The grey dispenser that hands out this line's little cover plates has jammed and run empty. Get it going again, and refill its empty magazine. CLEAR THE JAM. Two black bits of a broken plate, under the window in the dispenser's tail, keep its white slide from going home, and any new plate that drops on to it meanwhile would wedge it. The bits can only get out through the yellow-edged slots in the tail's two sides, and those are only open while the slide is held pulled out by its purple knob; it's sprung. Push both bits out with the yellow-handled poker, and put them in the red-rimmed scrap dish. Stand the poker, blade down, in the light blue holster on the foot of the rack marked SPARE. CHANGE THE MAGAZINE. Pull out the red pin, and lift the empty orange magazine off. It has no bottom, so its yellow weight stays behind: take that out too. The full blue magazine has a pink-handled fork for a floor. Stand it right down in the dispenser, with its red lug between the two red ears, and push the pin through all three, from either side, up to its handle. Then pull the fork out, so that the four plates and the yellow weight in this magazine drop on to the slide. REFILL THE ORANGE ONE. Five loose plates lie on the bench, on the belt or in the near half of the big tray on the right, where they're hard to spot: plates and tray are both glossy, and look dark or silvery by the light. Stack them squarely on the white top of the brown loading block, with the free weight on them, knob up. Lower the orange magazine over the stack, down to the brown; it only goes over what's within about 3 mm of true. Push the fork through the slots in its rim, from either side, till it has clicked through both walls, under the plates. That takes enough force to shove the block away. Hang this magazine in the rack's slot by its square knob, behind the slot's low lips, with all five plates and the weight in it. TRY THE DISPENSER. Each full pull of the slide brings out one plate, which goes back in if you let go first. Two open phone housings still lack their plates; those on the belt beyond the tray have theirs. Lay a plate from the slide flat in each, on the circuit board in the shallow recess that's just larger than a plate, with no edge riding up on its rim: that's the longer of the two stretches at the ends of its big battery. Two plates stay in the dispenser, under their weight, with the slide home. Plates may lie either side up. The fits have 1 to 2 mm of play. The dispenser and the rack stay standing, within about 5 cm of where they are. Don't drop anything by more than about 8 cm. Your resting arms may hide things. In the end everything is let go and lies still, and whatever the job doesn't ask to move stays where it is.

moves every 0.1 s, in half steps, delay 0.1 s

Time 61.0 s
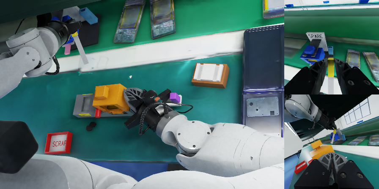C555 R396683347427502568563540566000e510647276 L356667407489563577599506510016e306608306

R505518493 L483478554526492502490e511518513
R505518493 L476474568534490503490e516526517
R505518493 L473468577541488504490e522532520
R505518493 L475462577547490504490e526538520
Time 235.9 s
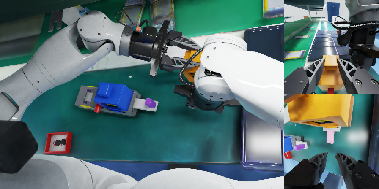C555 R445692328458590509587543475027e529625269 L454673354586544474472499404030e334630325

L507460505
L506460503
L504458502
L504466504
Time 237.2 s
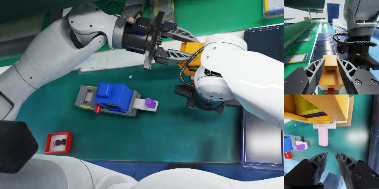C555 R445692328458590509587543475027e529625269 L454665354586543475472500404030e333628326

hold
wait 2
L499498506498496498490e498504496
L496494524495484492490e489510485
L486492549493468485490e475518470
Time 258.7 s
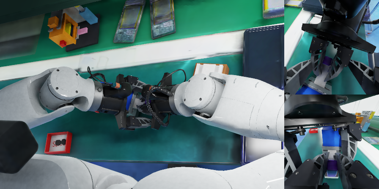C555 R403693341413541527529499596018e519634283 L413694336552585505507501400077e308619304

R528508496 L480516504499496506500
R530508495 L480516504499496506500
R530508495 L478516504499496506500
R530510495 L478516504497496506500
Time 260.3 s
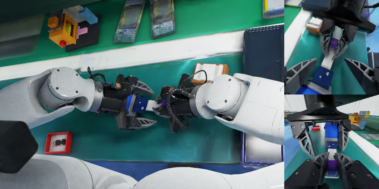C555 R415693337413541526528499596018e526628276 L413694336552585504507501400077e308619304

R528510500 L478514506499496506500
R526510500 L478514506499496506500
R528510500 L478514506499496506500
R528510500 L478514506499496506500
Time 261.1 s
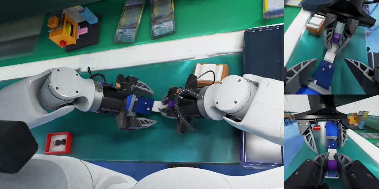C555 R419693336412541526528499596018e527626274 L413694336552585504507501400077e308619304

R524510500 L478514506499496506500
R526510500 L478514506499496506500
R528510500 L478514506499496506500
R526510500 L478514506499496506500
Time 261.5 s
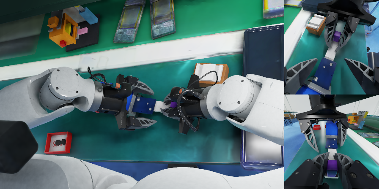C555 R421693335412541526528499596018e528626273 L413694336552585504507501400077e308619304

R526510500 L478514506499496506500
R528510500 L478514506499496506500
R528510500 L478514506499496506500
R526510500 L478514506499496506500
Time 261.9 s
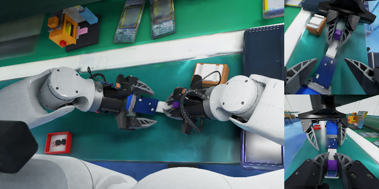C555 R422693335412541526528499596018e529625272 L413694336552585504507501400077e308619304

R524512500 L478514506499496506500
R522512502 L478514506499496506500
R520510502 L478514506499496506500
R518510502 L478514506499496506500
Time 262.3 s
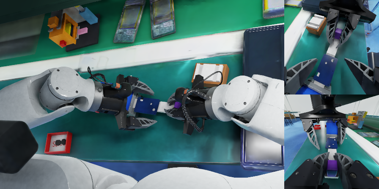C555 R423693335412541526528499596018e529624272 L413694336552585504507501400077e308619304

R518512502 L478514506499496506500
R518512502 L478514506499496506500
R518510502 L478514506499496506500
R518510502 L478514506499496506500
R518512502 L478514506499496506500
R518512502 L478514506499496506500
R518510502 L478514506499496506500
R518510502 L478514506499496506500
R518512502 L478514506499496506500
R518512502 L478514506499496506500
R518510502 L476516506499494508500
R518510502 L477518508497492512500
R518512502 L475520508497492514492
R518512502 L473520508497492514492
R518510502 L472520506497490514490
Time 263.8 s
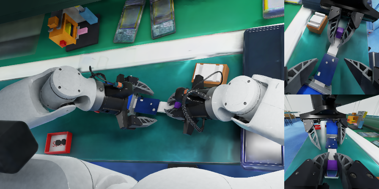C555 R423693335412541526528499596018e529624272 L413695337549587505509501400073e309620305

R518510502 L474520504495490514494
R518512502 L474520500495494512500
R518512502 L476518500497496510500e501488508
R518510502 L476518500497496508500e499488508
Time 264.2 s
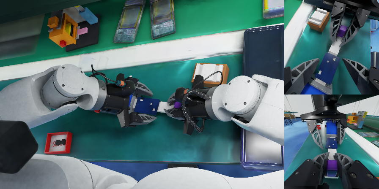C555 R423693335412541526528499596018e529624272 L412696337545589506512501401065e310621306

R518510502 L476516500497496508500
R518512502 L478516500497496506500
R518512502 L478516500497496506500
R518510502 L478516500497496506500
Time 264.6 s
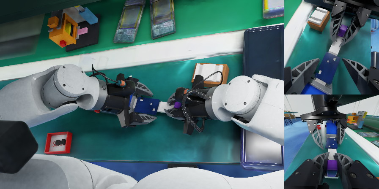C555 R423693335412541526528499596018e529624272 L412696337545589506512501401065e310620307

R518510502 L478516500497496506500
R518512502 L478516500497496506500
R518512502 L478516500497496506500
R518510502 L478516500497496506500
R518510502 L478516500497496506500
R518512502 L478516500497496506500
R518512502 L478516500497496506500
R518510502 L478516500497496506500
R518510502 L476516496497496506493
R518512502 L475516494497498506493
R518512502 L475516492497498506460
R518510502 L477516494497498506460
R518510502 L480516496497496506460
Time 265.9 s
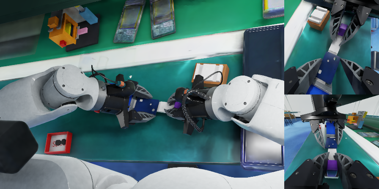C555 R423693335412541526528499596018e529624272 L411696337544589506512501401050e310619307

R518512502 L480516496497496506460
R518512502 L480514496497498506460
R518510502 L480514496497498506490
R518510502 L480514496497498506490
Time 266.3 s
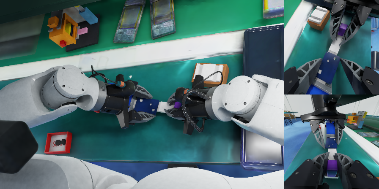C555 R423693335412541526528499596018e529624272 L411696337544589507512501401050e310620307

R518512502 L482514496497496506490
R518512502 L482514496497496506490
R518510502 L480514496497498506490
R518510502 L480514496497498506490
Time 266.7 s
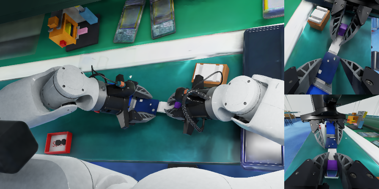C555 R423693335412541526528499596018e529624272 L411696337544590507513501401050e310620307

R518512502 L482514496497498506490
R518512502 L482514496496498504490
R518510502 L482514496496498504490
R518510502 L482514496497496506490
R518512502 L482514498497496506490
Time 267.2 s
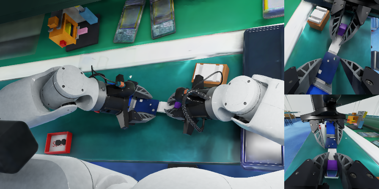C555 R423693335412541526528499596018e529624272 L411696337544590507513501401050e310619306

R518512502 L482514496497498506490
R518510502 L482514496497498506490
R518510502 L482514496496498504490
R512512503 L482506500496498498490
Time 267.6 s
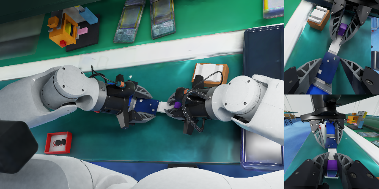C555 R423693335412541526528499596018e529625272 L411696337544590507512501401050e309619306

R505512506 L484498501497498492490
R497512506 L482494506499496492490
R495512508 L481492508501496492490
R491512509 L483490508501496488490
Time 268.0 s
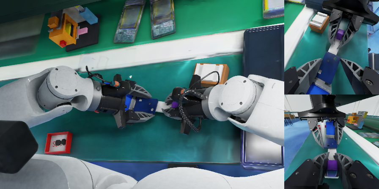C555 R421693335413541526528499596018e528626273 L411694337551586506512500401050e307617304

R489512509 L483488508503496484490
R487510509 L479488512503496484490
R487510509 L481490510503496484490
R485510509 L483490512502496482490
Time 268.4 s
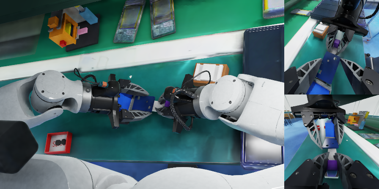C555 R416693337413541526528499596018e526628276 L412689337564577507512500401050e303612299

R483510510 L483492512502496482490
R483510510 L479500514501494490490
R483510510 L475508514500494498490
R483508510 L473514514500494504490
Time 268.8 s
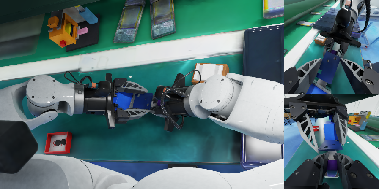C555 R410693339413541526528499596018e523630279 L413684337575566508511499401050e301609296

R483508510 L473518514501494506490
R483508510 L473518514501494508490
R483508510 L473518514499494508490
R487506507 L473518514499494508490
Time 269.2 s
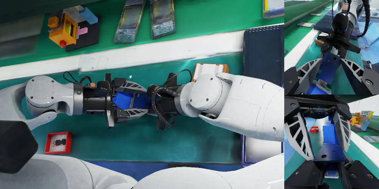C555 R405693340413541526529499596018e520632282 L413684337575566508511499401050e301608295

R490506505 L473518514499496508490
R496504502500500500490 L473520514501496508490
R498504502 L473520516501494508490
R502504502 L479514516501494508490
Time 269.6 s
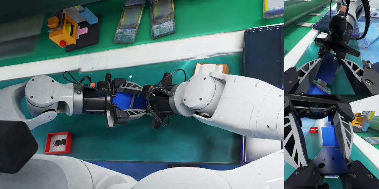C555 R403693341413541526529499596018e519634283 L413684337575566508511499401050e301608295

R502504500 L485508515501494508490
R504504500 L487506513501494506490
R504504500 L491502513500496504490
R502504500 L491494517
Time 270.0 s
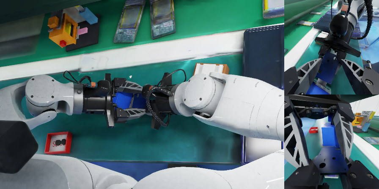C555 R403693341413541526528499596018e519634283 L413684337574567508512499401050e301608295

R502504500 L494488521502498500490
R504504500 L496484522
R504504500 L498484520502498498490
R502504500 L499484516
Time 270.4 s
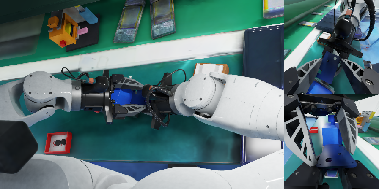C555 R403693341413541526528499596018e519634283 L412682340574567509513499401050e301608296

R502504500 L501484512502500496490
R502504500 L501488508
R502504500 L499490508
R502504500 L501488510
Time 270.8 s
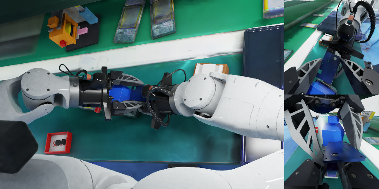C555 R403693341413541526528499596018e519634283 L412680341575566509513499401050e301608296

R502504500 L501488512
R502504500 L501490512502500498490
R502504500 L503490510
R502504500 L503488510
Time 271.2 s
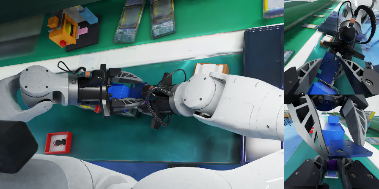C555 R403693341413541526528499596018e519634283 L412679343575566510513499401050e301607296

R502504500 L503488510502500496490
R502504500 L501490512
R502504500 L501490510
R502504500 L503488510
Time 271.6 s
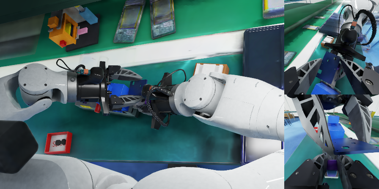C555 R403693341413541526528499596018e519634283 L413678344576564510513500401050e301608296

R502504500 L503488510
R502504500 L503488510500500496490
R502504500 L503492508
R502504500 L503494506
